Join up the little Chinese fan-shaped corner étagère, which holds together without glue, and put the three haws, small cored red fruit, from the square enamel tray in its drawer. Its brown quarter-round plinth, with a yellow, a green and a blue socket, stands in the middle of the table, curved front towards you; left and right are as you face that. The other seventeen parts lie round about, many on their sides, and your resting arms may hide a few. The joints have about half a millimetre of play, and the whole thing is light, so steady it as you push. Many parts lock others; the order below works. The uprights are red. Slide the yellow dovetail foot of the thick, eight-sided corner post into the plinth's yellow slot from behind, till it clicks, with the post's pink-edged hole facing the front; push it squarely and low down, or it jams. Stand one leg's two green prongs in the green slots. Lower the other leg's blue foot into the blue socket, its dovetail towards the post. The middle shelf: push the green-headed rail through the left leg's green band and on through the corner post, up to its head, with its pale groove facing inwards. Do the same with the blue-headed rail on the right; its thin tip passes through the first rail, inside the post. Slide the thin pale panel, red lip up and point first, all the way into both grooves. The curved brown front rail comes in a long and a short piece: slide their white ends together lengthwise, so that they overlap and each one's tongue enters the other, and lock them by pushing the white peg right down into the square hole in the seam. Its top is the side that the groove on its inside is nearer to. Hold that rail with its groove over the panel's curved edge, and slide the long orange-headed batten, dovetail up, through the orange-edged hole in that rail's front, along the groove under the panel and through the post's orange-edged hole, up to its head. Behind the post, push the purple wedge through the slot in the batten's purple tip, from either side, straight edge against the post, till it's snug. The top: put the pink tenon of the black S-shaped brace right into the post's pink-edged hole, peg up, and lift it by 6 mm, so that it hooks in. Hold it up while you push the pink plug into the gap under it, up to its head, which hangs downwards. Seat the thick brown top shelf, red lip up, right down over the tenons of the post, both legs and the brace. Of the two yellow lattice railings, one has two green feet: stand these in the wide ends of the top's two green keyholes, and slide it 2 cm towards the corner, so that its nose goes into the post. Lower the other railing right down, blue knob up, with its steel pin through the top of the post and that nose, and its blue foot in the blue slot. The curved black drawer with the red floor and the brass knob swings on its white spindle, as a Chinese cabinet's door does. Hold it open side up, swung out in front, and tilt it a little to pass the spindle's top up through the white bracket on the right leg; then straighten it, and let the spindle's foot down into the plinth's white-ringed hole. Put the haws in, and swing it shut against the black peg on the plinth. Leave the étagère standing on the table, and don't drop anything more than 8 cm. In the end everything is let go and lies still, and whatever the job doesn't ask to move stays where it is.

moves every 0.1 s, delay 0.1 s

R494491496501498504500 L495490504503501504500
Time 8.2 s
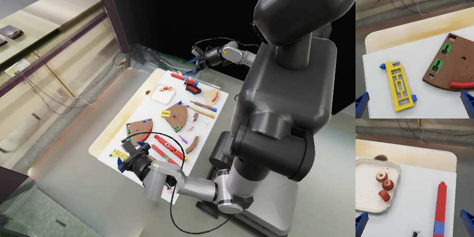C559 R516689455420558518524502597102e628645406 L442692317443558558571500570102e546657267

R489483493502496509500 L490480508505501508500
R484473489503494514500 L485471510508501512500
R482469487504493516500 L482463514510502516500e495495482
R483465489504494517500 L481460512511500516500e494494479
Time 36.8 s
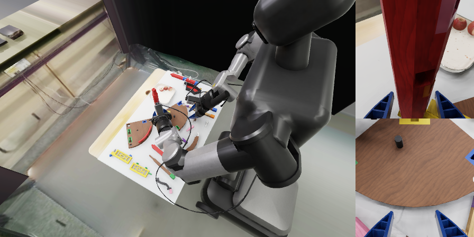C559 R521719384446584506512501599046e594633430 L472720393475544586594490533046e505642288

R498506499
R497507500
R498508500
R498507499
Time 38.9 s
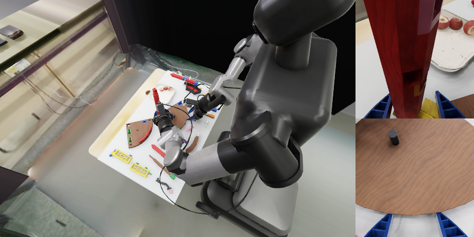C559 R519724384447585508515500599046e592636426 L475719394475544586594491533046e507644286

L508501498
L511501498
L513502497
L515502498
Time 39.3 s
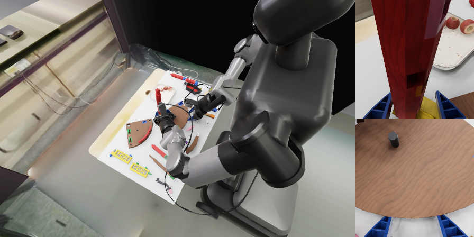C559 R520724384448585508515500599046e592636426 L476719393474544586594492533047e509646284

R498498500 L516503499
R497498501 L517503500
R497498501 L518504500500502498500
R495497502 L519504500500502498500
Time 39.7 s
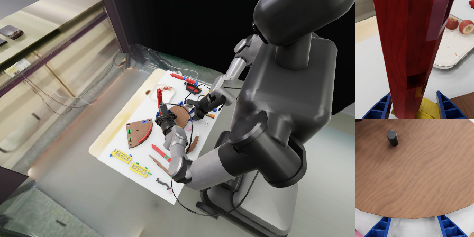C559 R521725384449585507515500599046e592636426 L478718392472543586594492534049e511647282

R494496502 L520506499499503498500
R494496502 L521507499499503497500
R494496503 L520508498499503497500
R493496503 L520508499499503497500
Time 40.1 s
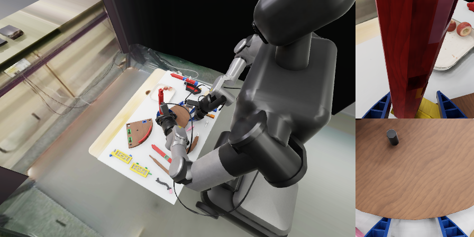C559 R521725383449586507515500599046e592636426 L479717392472542586594492534050e512647281

R493495503 L519508499498503497500
R491494504 L517507500499503498500
R490494504 L516506501499503498500e505503499
R490494504500500503500 L515507500499502498500
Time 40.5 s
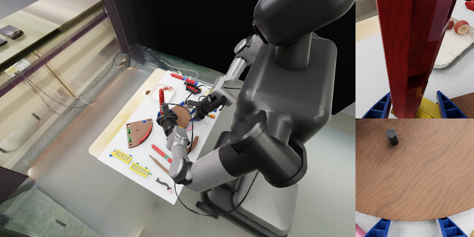C559 R522726383450586507515500599046e593636426 L480718392472543586594493534050e512648280

R490494504500500503500 L516505501500502497500
R490494505501500503500 L516505502500502497500
R490494505501500503500 L516505502499503497500
R490494505 L516505502499503497500
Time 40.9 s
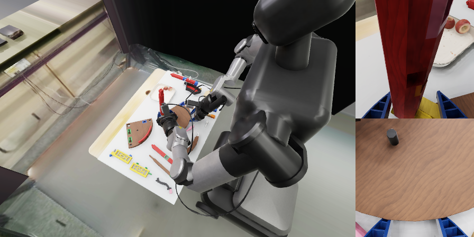C559 R522726383450586506514501599046e593636426 L480718392472543586593492535050e513648280

R490493505 L516505502499503498500
R490493505501500503500 L515505502499503498500
R490494505501500503500 L515504502500503498500
R489493505501500503500 L515504501500503498500
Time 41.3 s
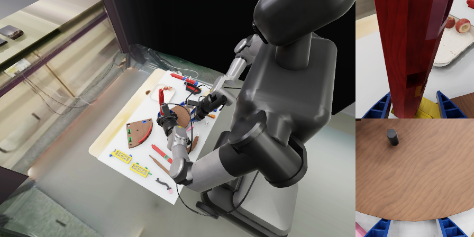C559 R522726383450586506514501599046e593636427 L480718392472543586593492535050e512648280

R489493504501500503500 L515505501499503498500
R489493504501500503500 L515505501499503498500
R489493504501500503500 L515505501499503498500
R489493505501500503500 L515505501500503498500
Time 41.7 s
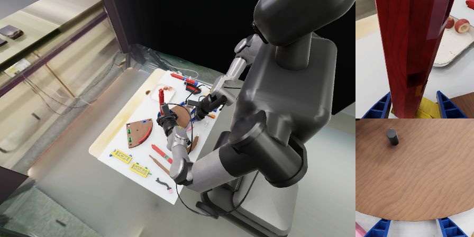C559 R522726383450586506514501599046e593636427 L480718392472543586594492534050e512648280

R489493505501500503500 L515505501500503498500
R489493504501500503500 L514506501499502498500
R489493504501500503500 L514506501499502498500
R489493504501500503500 L515505502499502498500
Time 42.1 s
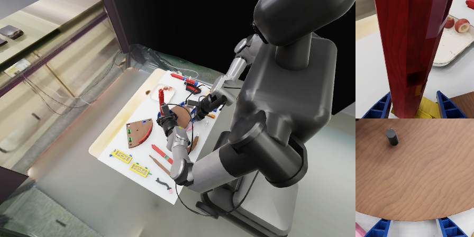C559 R522726383450586506514501599046e593636427 L480718392472543586594492534050e513648280

R489493504501500503500 L515504502499503498500
R489493504501500503500 L515504502500503498500
R489493504501500503500 L515505501500503498500
R489493504501500503500 L514505501499502498500
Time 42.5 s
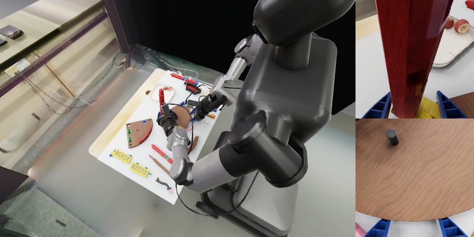C559 R522726383450586506514501599046e593636427 L480718392472543586594492534050e513648280

R489493504501500503500 L514505501499503497500
R489493504501500503500 L515504502499503498500
R489493504501500503500 L514506501499503498500
R489493504501500503500 L514505501500503498500
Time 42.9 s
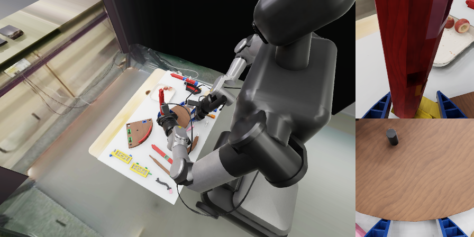C559 R522726383450586506514501599046e593636427 L480718392472543586594492534050e513648280

R489493504501500503500 L514505501500502498500
R489493504501500503500 L514505501499502498500
R489493504501500503500 L514505501499502498500e499499501
R489493504501500503500 L514504501499503498500
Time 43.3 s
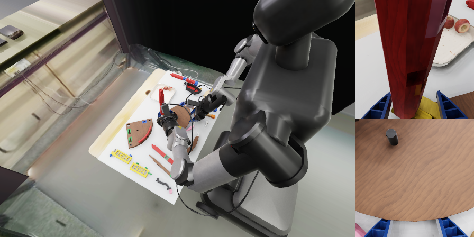C559 R522726383450586506514501599046e593636427 L480718392472543586593492535050e513648280

R489493504501500503500 L514505501499503498500
R489493504501500503500 L514505501500503498500
R489493504501500503500 L514505501500503498500
R489493503501500503500 L514505501499502498500
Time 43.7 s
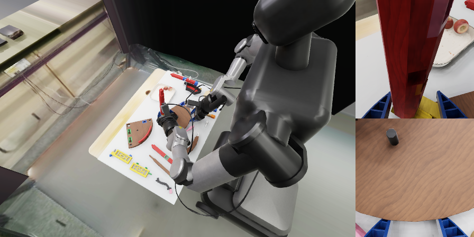C559 R522726383450586506514501599046e593636427 L480718392472543586594492534050e512648280

R489493503501500503500 L514505501499502498500
R489493504501500503500 L514504502499503498500
R489493504501500503500 L514505501499503498500
R489493504501500503500 L514505501500503498500
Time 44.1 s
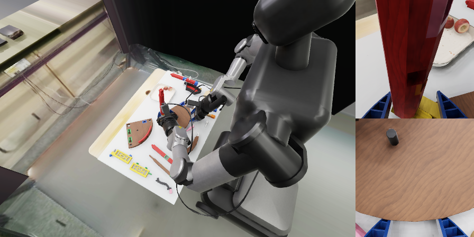C559 R522726383450586507514501599046e593636427 L480718392472543586594492534050e513648280

R489493504501500503500 L514505501500503498500
R489493503501500503500 L514505501
R489493503501500503500 L514505501
R489493504501500503500 L514505501
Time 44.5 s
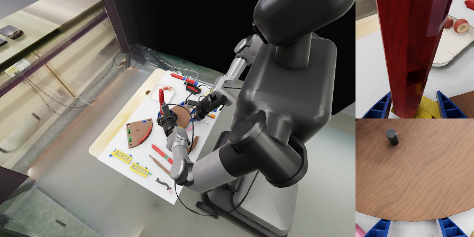C559 R522726383450586507514501599046e593636427 L480718392473543586594492534050e513648280

R489493504501500503500 L514505501
R494496501500500501500 L507502500499501499500
R500500499500500500500 L499499500500500500500
R503498499 L495500502501500499500
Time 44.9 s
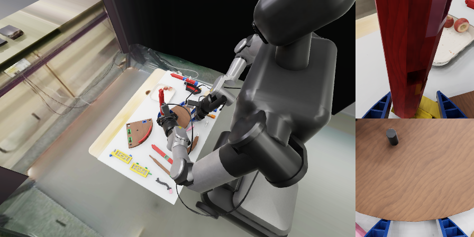C559 R523726383450586507514501599046e593636427 L480718392473543586594492534049e512648280

R506497499 L492504503501500497500
R506494501500500501500 L490505503500500497500
R504493504501500502500 L488503504500501499500
R499495503 L488503503500500498500
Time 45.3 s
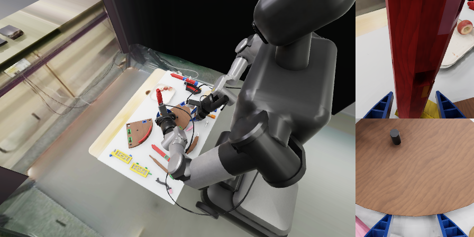C559 R523724383448585507514501599046e594636427 L478720393474543586593486535047e510646284

R497499501 L489503503499501499500
R497500501 L492501502
R495500502 L496500502
R494500502
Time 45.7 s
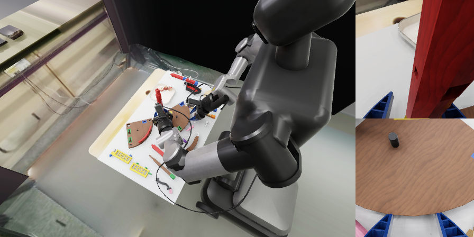C559 R522723384447585507515501599046e594636427 L474721394476545586593484534048e506643289

R494499501
R494499501
R493500502
R493499502
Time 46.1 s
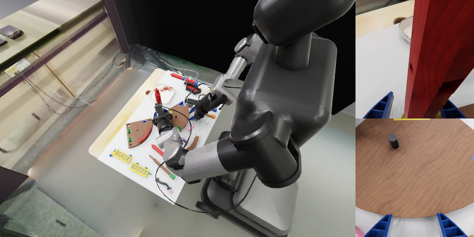C559 R520723384448585507515501599046e593636427 L474721394476544586593484534047e506643289

R495499501
R498499501
R499500500
hold
